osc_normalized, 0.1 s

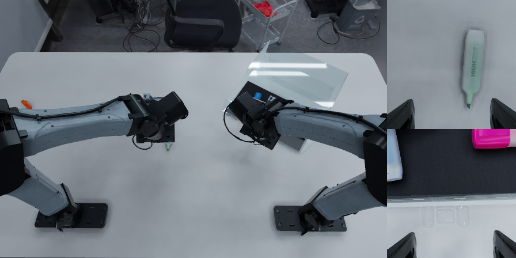R 261 -230 58, 37 -27 -89, -56 -83 2, 66. L 241 107 87, 37 3 -93, 5 -100 -1, 64. Camera -91 -9 733, 47 0 -88, 1 -100 0

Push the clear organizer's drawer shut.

[0.000, 0.000, 0.000, 0.002, 0.005, 0.001, -0.35, 0.002, -0.008, -0.015, -0.001, 0.002, -0.004, -0.31]
